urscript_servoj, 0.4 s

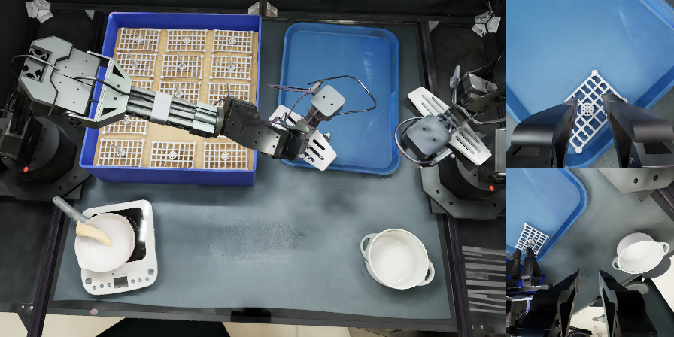R joints -10 -43 46 17 72 -47, -34 -274 190, -23 29 -93, -78 -62 0, 23. L joints -4 36 -12 37 45 -73, 59 -126 65, 40 -42 -81, -70 -71 2, 23. Camera -277 -1 813, 32 1 -95, 4 -100 0
servoj([-0.1758, -0.7543, 0.8114, 0.2905, 1.2627, -0.8274]) # right
rq_move(145) # right
servoj([-0.0622, 0.6271, -0.2095, 0.6399, 0.7893, -1.2778]) # left
rq_move(144) # left

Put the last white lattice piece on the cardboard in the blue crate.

rq_move(139) # right
servoj([-0.0607, 0.6566, -0.2025, 0.6487, 0.7780, -1.2893]) # left
rq_move(140) # left
